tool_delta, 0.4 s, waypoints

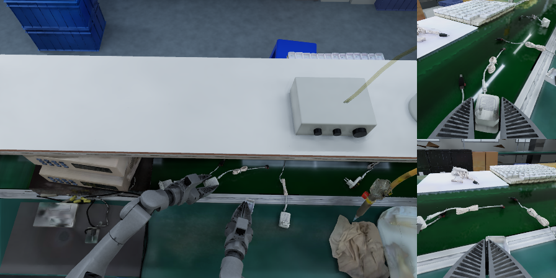R 143 1215 321, 24 46 85, 96 0 -28, 1. L 8 1207 416, 65 62 44, 55 1 -84, 42. Camera 1278, 0 89 46, 100 0 0

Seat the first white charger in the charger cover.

R474494492500500500499 L495504492510500489458
